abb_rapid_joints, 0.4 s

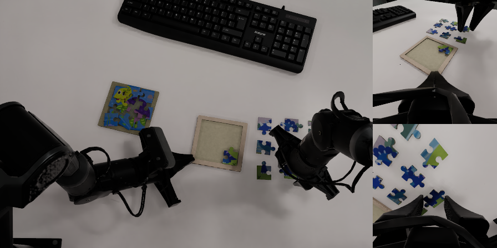R joints 19 97 -35 12 37 58, 199 -208 23, -5 8 -100, -77 -64 -2, 40. L joints -41 122 -22 26 -60 -1, 219 4 15, 35 -77 -53, -91 -42 0, 0. Camera 7 -9 852, 33 2 -94, 3 -100 -1
T_ROB_R: MoveAbsJ [19.2,96.7,-34.8,11.8,36.6,57.9], vmax, fine, tool0;
T_ROB_R: g_MoveTo 39.7;
T_ROB_L: MoveAbsJ [-40.8,121.7,-22.1,26.5,-60.5,-0.6], vmax, fine, tool0;
T_ROB_L: g_MoveTo 0.0;

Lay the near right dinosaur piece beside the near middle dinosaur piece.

T_ROB_R: MoveAbsJ [20.2,95.3,-35.3,10.7,39.0,59.8], vmax, fine, tool0;
T_ROB_R: g_MoveTo 54.7;
T_ROB_L: MoveAbsJ [-40.9,121.0,-22.4,26.7,-58.0,-1.5], vmax, fine, tool0;
